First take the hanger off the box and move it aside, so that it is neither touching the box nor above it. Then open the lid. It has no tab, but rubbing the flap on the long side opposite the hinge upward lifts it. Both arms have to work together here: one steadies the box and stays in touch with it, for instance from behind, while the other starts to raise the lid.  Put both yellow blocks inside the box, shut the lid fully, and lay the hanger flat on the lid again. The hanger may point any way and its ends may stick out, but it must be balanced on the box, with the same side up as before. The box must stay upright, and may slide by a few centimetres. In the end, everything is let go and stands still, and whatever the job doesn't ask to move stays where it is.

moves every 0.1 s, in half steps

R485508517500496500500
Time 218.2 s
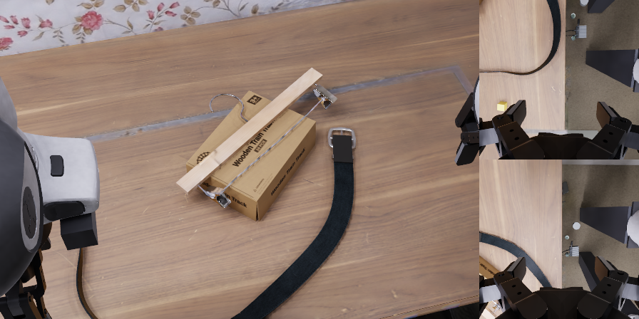C553 R572647346499600497523497403085e599560233 L450645316498600499521500402085e478562201

R472514534500492500500
R442530567500484500494
R418544594500478500494
R397558617498474499492
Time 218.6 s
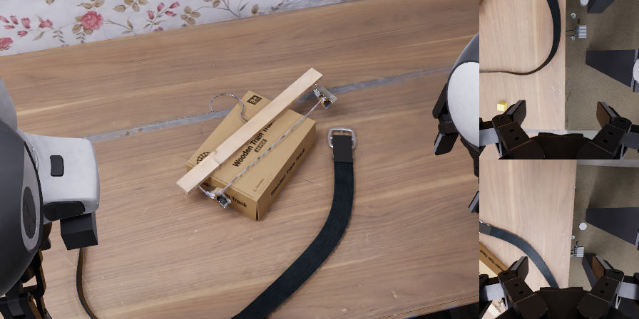C553 R565649354499600500529500404079e598558242 L450645316498600499521500402085e478562201

R385566630496472499500
R381570639494470500493
R379572643494468500500
R380572647494468500492
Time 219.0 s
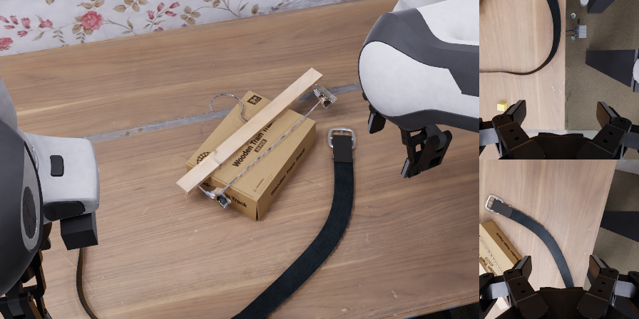C553 R550657371500600500543500410071e590554266 L450645316498600499521500402085e478562201

R380570647496470501500
R380570647496470501493
R380570647498468499500
R382570648498468499493
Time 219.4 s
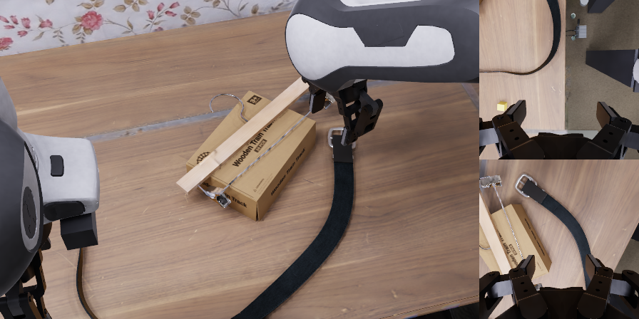C553 R533666390499600499555500417062e580558290 L450645316498600499521500402085e478562201

R382570650499468498500
R387568647501468498493
R390568644499468496500
R405574625499472496494
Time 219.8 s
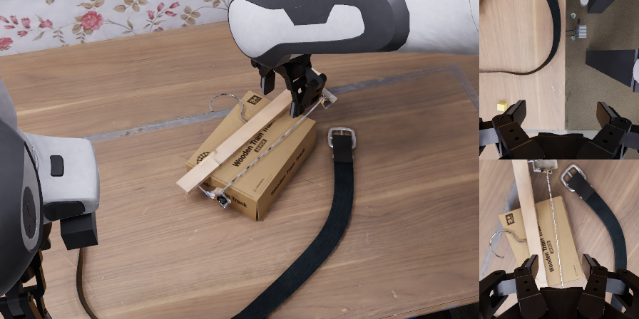C553 R517674409498600501567502426055e571569309 L450645316498600499521500402085e478562201

R419578606497476495500
R443588578497482497500
R464592554497488497500
R483580533497492497500
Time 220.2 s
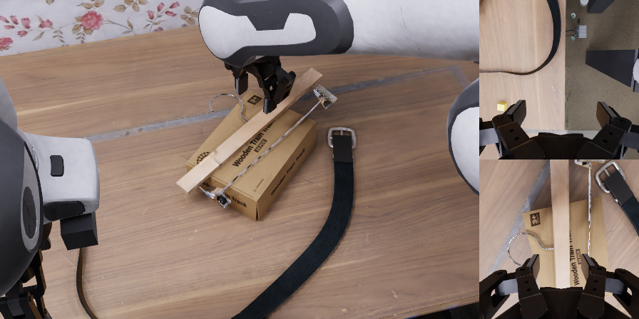C553 R509686419499600500572501431052e565581321 L450645316498600499521500402085e478562201

R490564522499496496500
R493538517
R494520515
R495508511
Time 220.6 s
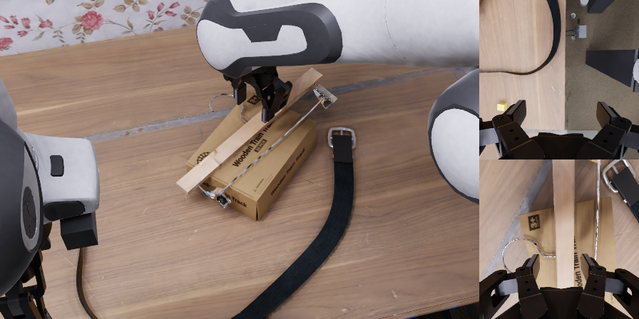C553 R508692420500600499573499431052e563585324 L450645316498600499521500402085e478562201

R495504511
R495506509
R496508507
R496510505
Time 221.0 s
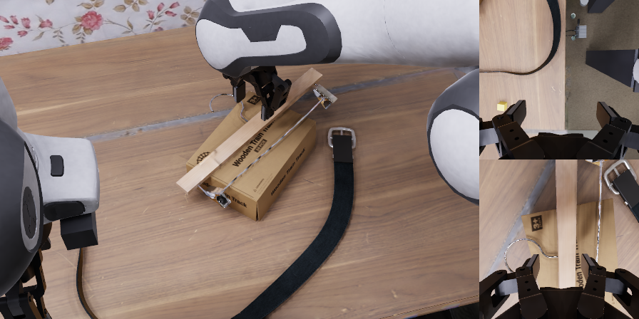C553 R508692421500600500573500432052e563585324 L450645316498600499521500402085e478562201

R497508503
R497506503
R499502504
hold
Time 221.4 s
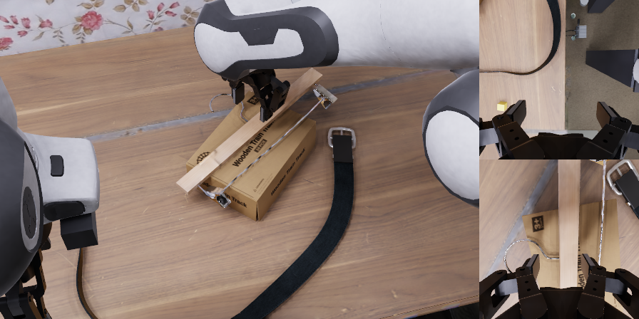C553 R507693422501600500574499433052e563586325 L450645316498600499521500402085e478562201

hold
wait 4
R500502492
R497502487
R495504480
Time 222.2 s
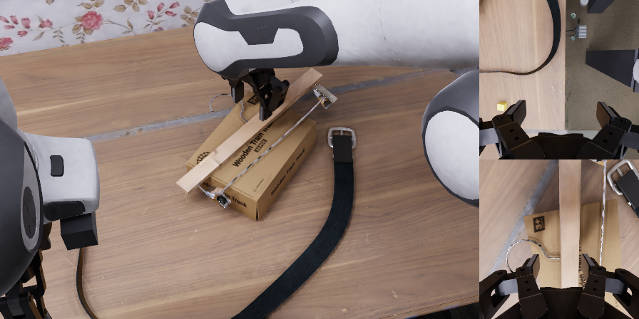C553 R507693422500600500573500432052e563586325 L450645316498600499521500402085e478562201

R494504476
R493506471500498500500
R496504470
R498502468
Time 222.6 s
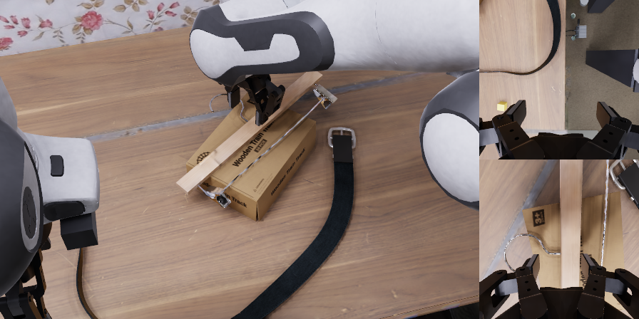C553 R505694420500600500574500432052e562586325 L450645316498600499521500402085e478562201

R501500467
R501500467
R501498465
R501498465
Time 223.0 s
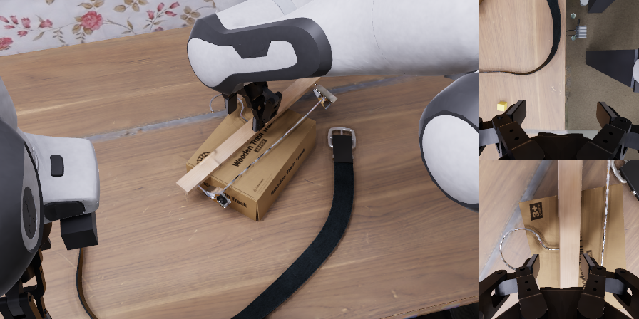C553 R504696418500600500574500433052e562586324 L450645316498600499521500402085e478562201

R503498466
R505502468
R506506472
R507506475
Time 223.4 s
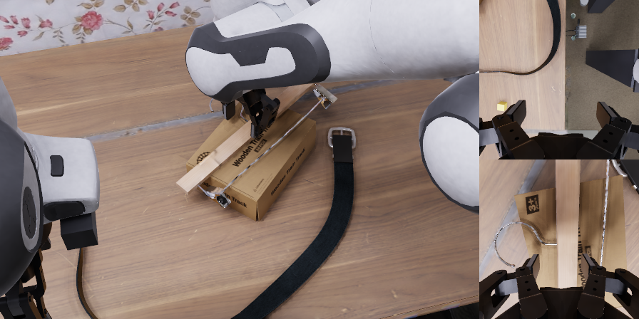C553 R503697416500600500574500433052e561585324 L450645316498600499521500402085e478562201

R508508479
R509510482
R509510484
R506512485
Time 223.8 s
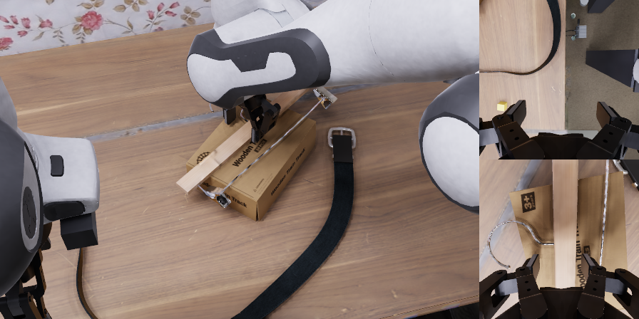C553 R504699415500600500574500433052e561585324 L450645316498600499521500402085e478562201

R506516487
R505516489
R505520491
R505522491
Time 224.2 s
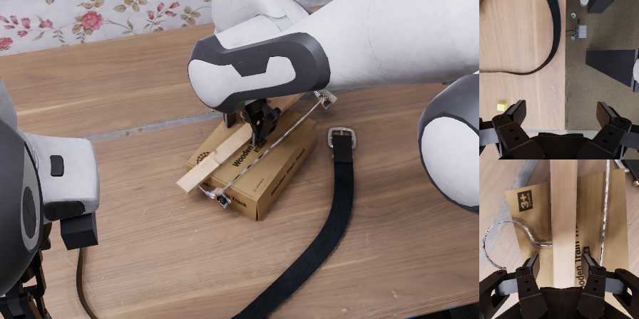C553 R504701414500600500574500433052e561586324 L450645316498600499521500402085e478562201

R505520491
R504520493
R500500500
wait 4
R503498497500500500491
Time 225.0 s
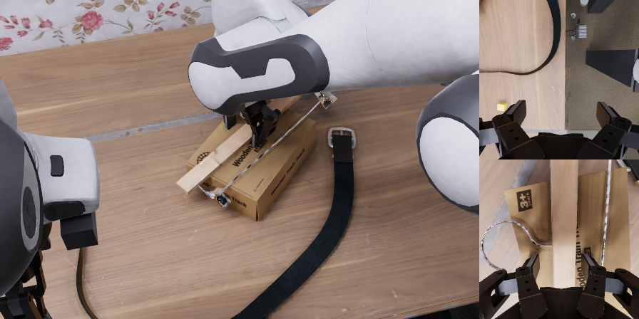C553 R504701414500600500574500433051e561586324 L450645316498600499521500402085e478562201

R506494493500500500491
R508496492500500500460
R508498492500500500460
R508498492500500500460
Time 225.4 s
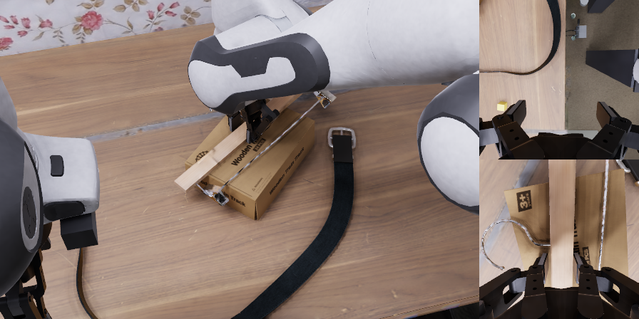C553 R504701415500600500574500433029e561586324 L450645316498600499521500402085e478562201

R508502492498500499469
R509502490498500499473
R508502492498500499473
R508502492498500499473
R508502492
R507502491
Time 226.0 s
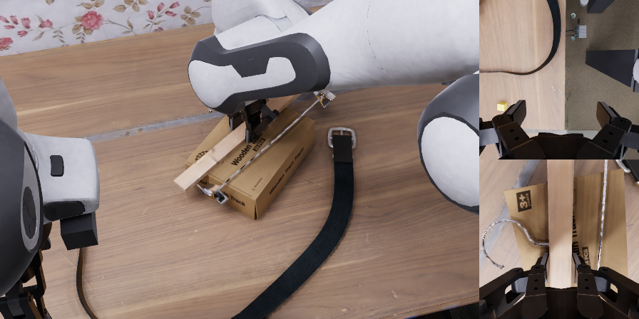C553 R504701415500600501574500433027e561586324 L450645316498600499521500402085e478562201

R507502491
R507502491
R506476493
R505448495
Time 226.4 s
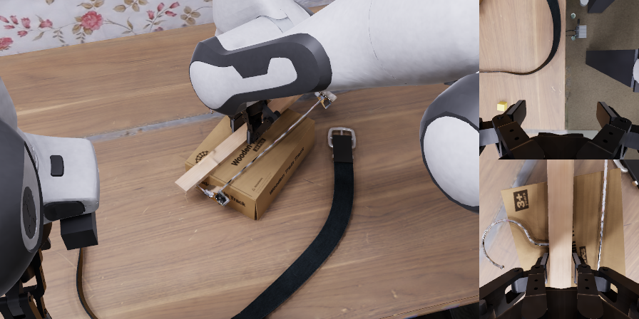C553 R504700414500600500574500433027e562585323 L450645316498600499521500402085e478562201

R511418497
R515390498
R536394498
R556408493
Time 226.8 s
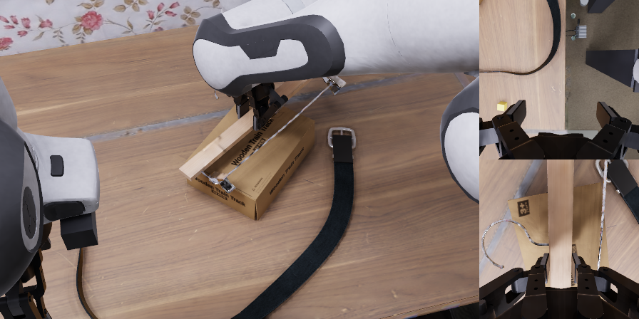C553 R508690414501600501573499432027e564580320 L450645316498600499521500402085e478562201

R594442489 L507510521500504500500
R623468484497496503490 L512518541500508500500
R648486481497496503490 L523538581500518500500
R661490482498496506490 L534554615498526499500
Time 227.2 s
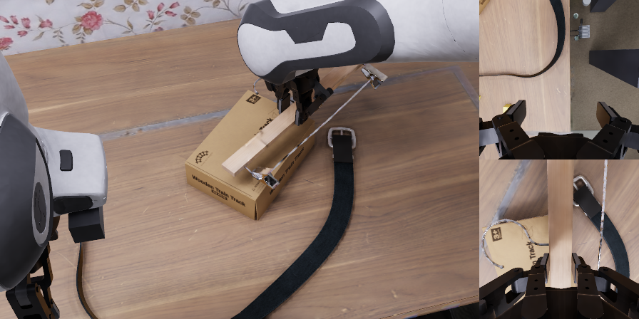C553 R527687412503600499573497432027e572573316 L452647321498600502517502402085e477560205

R662490483500496506490 L543570645496532499493
R661486482502496507490 L548580665494534498493
R656484483504496507490 L549586675494536498493
R654484484504496507490 L548588679494536498500
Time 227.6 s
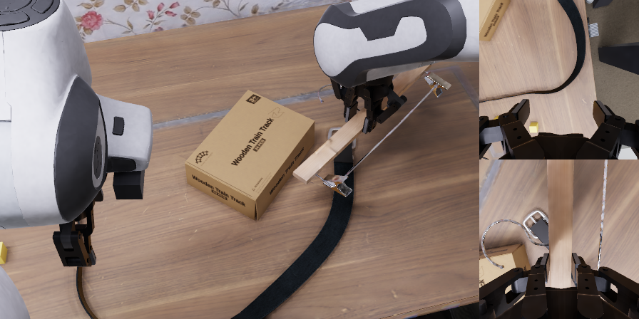C553 R555689410503600497573496432027e581568311 L459656342497600503501503400076e472554227

R651484486505496505490 L545588681494536498500
R652484490505496505490 L544586680494536498500
R643486494505496505490 L544584680496536501495
R633486498505496505490 L541584682496538501495
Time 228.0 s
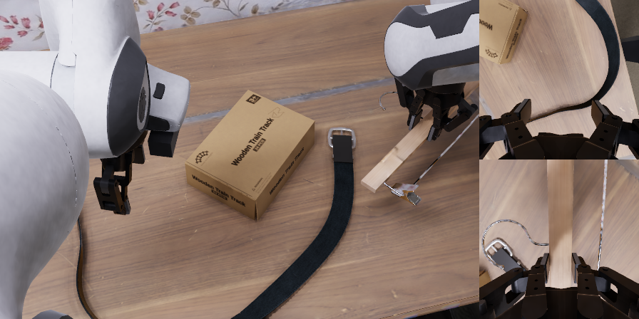C553 R581691406503600497573496432027e587565308 L466667365498600502484501401071e469556255

R605500502505496505490 L543586682497538503494
R583514506507496506490 L542586684498538501500
R547542511507496506490 L542588684498538501495
R522566517505496505490 L542588686498538501500
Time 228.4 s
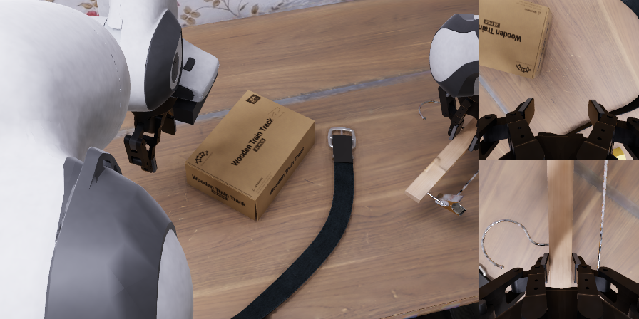C553 R596695403502600498573497432027e591565308 L473678389498600502466501406065e469566279

R502580521505496505490 L541592683498538501495
R494584528503496503490 L542594680497538503500
R491570531505496504490 L541602659497530503500
R493552533505496504490 L540610642497524503500
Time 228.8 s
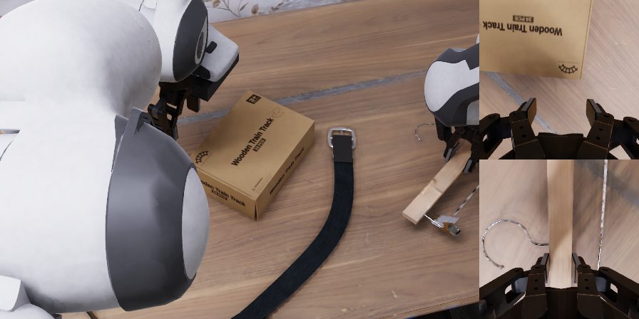C553 R596708402501600497573497432027e592569314 L479690411498600503451502413061e469582298

R492536535505496504490 L534608611496516501500
R492526537505498504490 L525602588496510501500
R492522537505498504490 L517582565498506501500
R492524537505498504490 L509564548
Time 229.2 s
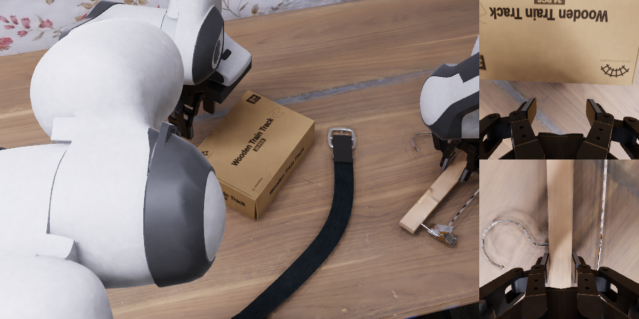C553 R596713402502600497574497432027e592572318 L484704422498600502447501415061e471598309

R492516537505498504490 L505538533
R492510537505498504490 L500520521
R492502537505498504490 L498508514
R491496539505498504490 L497504510
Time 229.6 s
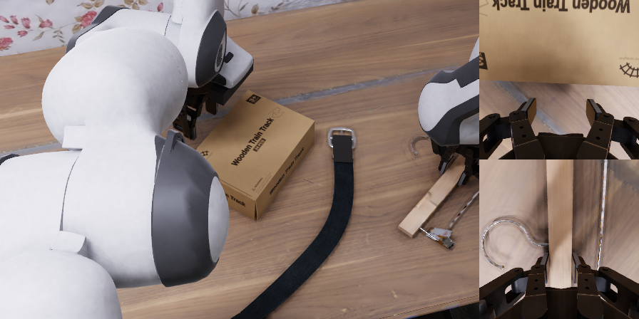C553 R596715402502600498574497432027e592573319 L485707425498600503447501415061e472603312

R492494537 L498504508
R492494537 L496508505
R492496535 L499510504
R493500525 L499508504
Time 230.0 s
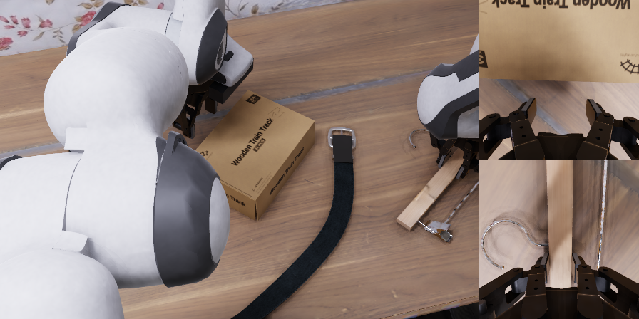C553 R596715405500600500574500433027e592573320 L484707425497600502446500416061e472604312

R494502513 L501506502
R497502503
hold
L500496500
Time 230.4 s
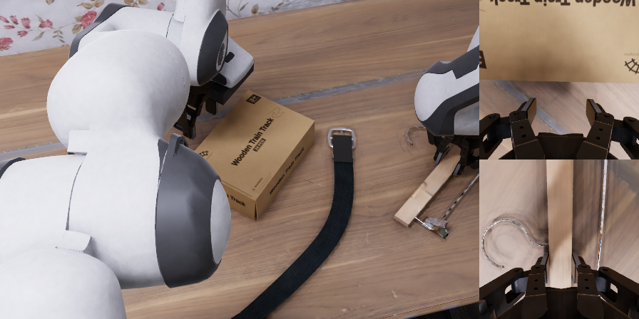C553 R595715407500600500574500433027e592574321 L484708426497600502446500416061e472605312

R501496496 L499496498
R501496496
R501496496
R501496496
R501496496
R501496496
R501496496
R501496496
R501496496
R501496496
R501498496
R501498496
R501498496
hold
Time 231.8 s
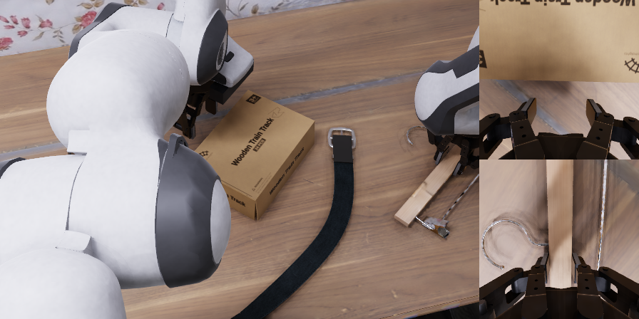C553 R595715407500600500574500433027e592574321 L484708426497600502446500416061e472605312

hold
hold
hold
hold
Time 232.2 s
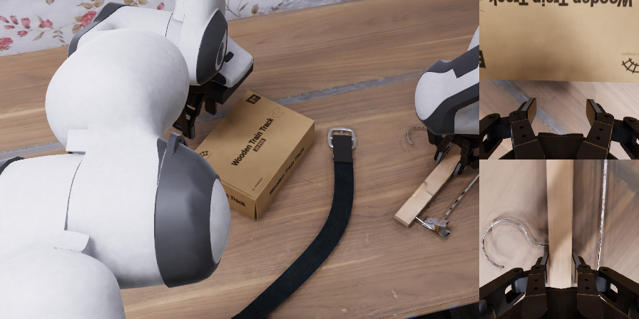C553 R595715407500600500574500433027e592574320 L484708425497600501446500416061e472605312

hold
hold
hold
hold
R500500500500500500521
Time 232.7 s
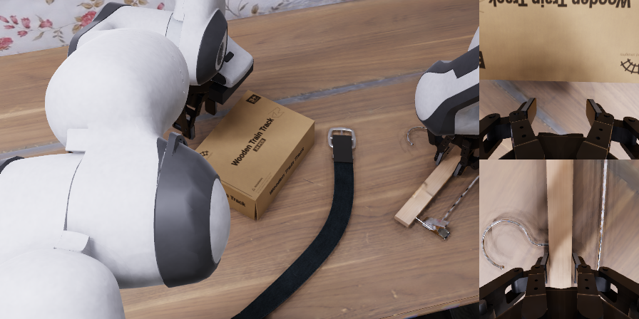C553 R595715406500600500574500433027e592574320 L484707425497600501446499416061e472605312

R500500500500500500521
R500500500500500500521
R500502500500500500514
R501504498498500499505
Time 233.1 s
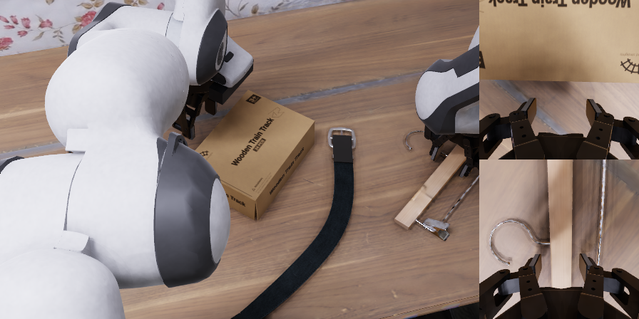C553 R595714407500600500574500433048e592574320 L484707425497600501446499416061e472605312

R501504498
R501504498
R500504500
R499504502
R499504502
R499504502
R499504502
R499478504
R499452504
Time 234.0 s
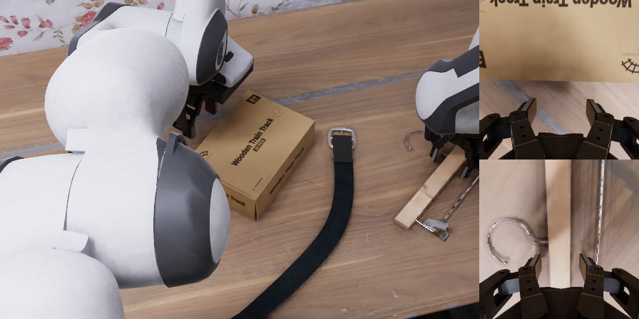C553 R595714406500600499574499433048e592573319 L484707425497600502446500416061e472605312

R493428502
R487406501
R464416496507498506495
R445434489511496511495
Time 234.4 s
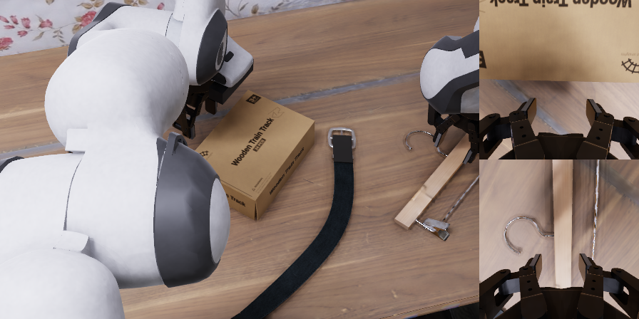C553 R593704407499600500574501433045e591569314 L484707425497600502446500416061e472605312

R406462474517494521487
R378486462522490527491
R354498458526488532483 L507502498
R347500453530488533490 L514502494
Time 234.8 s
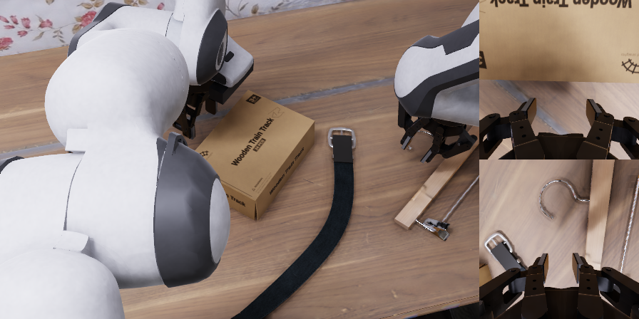C553 R573701403483598509576518437027e590566309 L485707425497600502446500416061e472605312

R349498454532488534483 L520502489
R352496457532488534491 L521500483
R366494461531490529484 L522498481
R377494466530490527492 L520494479
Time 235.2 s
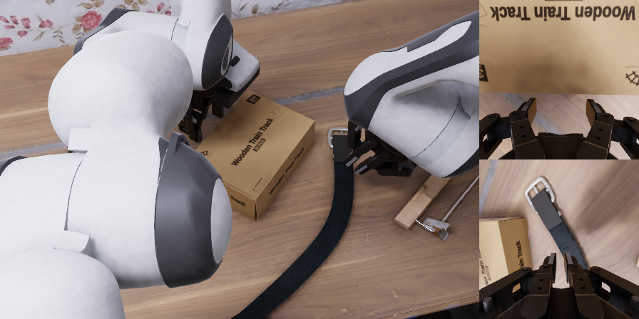C553 R548701396464591521573542446009e590565308 L488709424498600502445501417061e473604312

R398506478527492524488 L513490483
R412518488523494521495 L508488486
R441540504518496517500 L503488490
R463538523512500518500 L500490492
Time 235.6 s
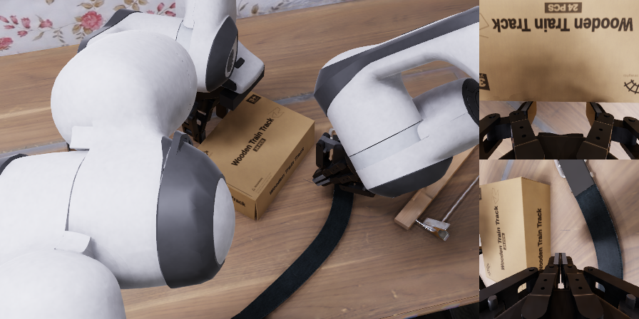C553 R534702390456585530572553456001e599571315 L489709423498600502444501417061e473603311

R467550538510502524500 L498492491
R468552549508504525500 L498492491
R461552549508506525499e643704589 L498492493
R452542547506506522499 L499494496
